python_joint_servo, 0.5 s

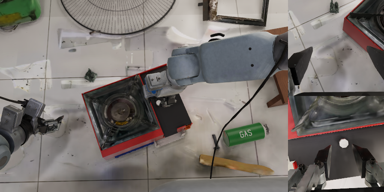R joints 25 77 -105 85 56 -27 -22, 404 3 160, -2 18 -98, 97 24 2, 34. L joints 95 3 -8 -113 -73 4 -7, 353 355 226, 53 -24 -82, -42 -91 -1, 81. Camera 105 62 1183, 30 -1 -96, -2 -100 0
right.servo_j([0.429, 1.339, -1.831, 1.483, 0.978, -0.466, -0.391])
right.gripper.move(0.034)
left.servo_j([1.653, 0.061, -0.142, -1.966, -1.271, 0.070, -0.122])
left.gripper.move(0.081)

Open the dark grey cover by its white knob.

right.servo_j([0.447, 1.445, -1.881, 1.392, 0.928, -0.464, -0.502])
left.gripper.move(0.080)
